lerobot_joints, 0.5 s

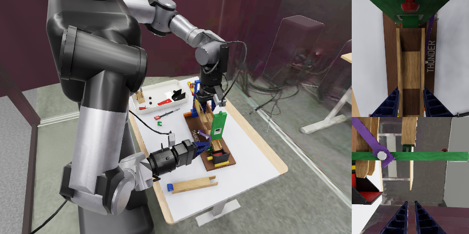R joints 17 -35 50 -91 118 57 -41, 281 -210 159, 99 13 -9, 9 3 100, 12. L joints -80 23 -76 -73 79 69 118, 372 -50 164, -2 -20 -98, -99 11 0, 34. Camera -19 -605 821, 26 64 -72, 92 -38 0
{"right_j1.pos": 16.7, "right_j2.pos": -34.8, "right_j3.pos": 49.9, "right_j4.pos": -90.9, "right_j5.pos": 117.8, "right_j6.pos": 56.7, "right_j7.pos": -40.8, "right_grip.pos": 11, "left_j1.pos": -80.3, "left_j2.pos": 22.6, "left_j3.pos": -75.9, "left_j4.pos": -72.7, "left_j5.pos": 78.6, "left_j6.pos": 69.3, "left_j7.pos": 117.6, "left_grip.pos": 33}

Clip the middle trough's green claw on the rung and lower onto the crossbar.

{"right_j1.pos": 16.7, "right_j2.pos": -34.8, "right_j3.pos": 49.9, "right_j4.pos": -90.9, "right_j5.pos": 117.8, "right_j6.pos": 56.7, "right_j7.pos": -40.8, "right_grip.pos": 11, "left_j1.pos": -80.6, "left_j2.pos": 21.8, "left_j3.pos": -76.0, "left_j4.pos": -71.7, "left_j5.pos": 78.7, "left_j6.pos": 69.4, "left_j7.pos": 117.5, "left_grip.pos": 0}
